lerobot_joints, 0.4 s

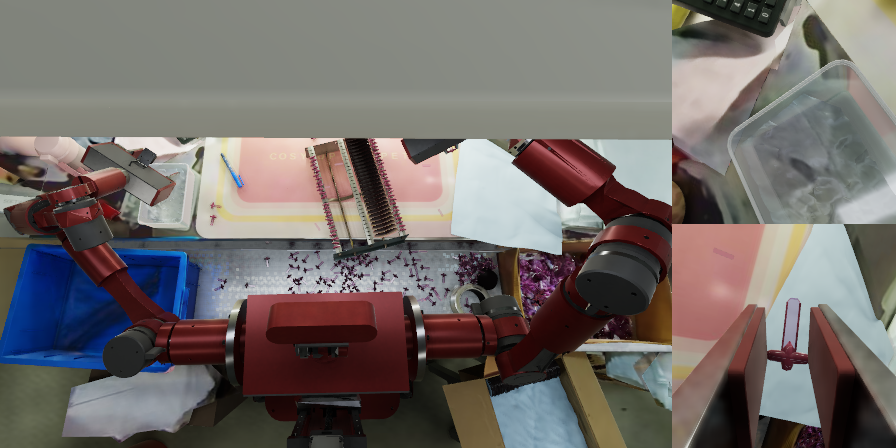R joints 65 94 -45 -70 138 95 23, 445 -286 353, 25 -39 -89, 27 -85 45, 17. L joints -17 51 -41 -121 -93 121 -40, 448 413 279, 58 -2 -81, -50 -80 -34, 92. Torso joints 386. Base. Camera 65 -20 1036, 28 -1 -96, -2 -100 0
{"right_j1.pos": 65.1, "right_j2.pos": 94.1, "right_j3.pos": -44.8, "right_j4.pos": -70.1, "right_j5.pos": 138.2, "right_j6.pos": 94.6, "right_j7.pos": 23.3, "right_grip.pos": 18, "left_j1.pos": -17.5, "left_j2.pos": 50.8, "left_j3.pos": -40.6, "left_j4.pos": -121.0, "left_j5.pos": -92.6, "left_j6.pos": 120.5, "left_j7.pos": -40.3, "left_grip.pos": 100, "t1.pos": 386.3, "forward.pos": 0.0, "left.pos": 0.0, "turn_left.pos": 0.0}

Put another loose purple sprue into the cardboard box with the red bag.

{"right_j1.pos": 77.0, "right_j2.pos": 80.7, "right_j3.pos": -58.1, "right_j4.pos": -83.4, "right_j5.pos": 146.3, "right_j6.pos": 103.7, "right_j7.pos": 22.9, "right_grip.pos": 0, "left_j1.pos": -17.5, "left_j2.pos": 50.8, "left_j3.pos": -40.5, "left_j4.pos": -121.0, "left_j5.pos": -92.6, "left_j6.pos": 120.5, "left_j7.pos": -40.3, "left_grip.pos": 100, "t1.pos": 386.3, "forward.pos": 0.0, "left.pos": 0.0, "turn_left.pos": 0.0}
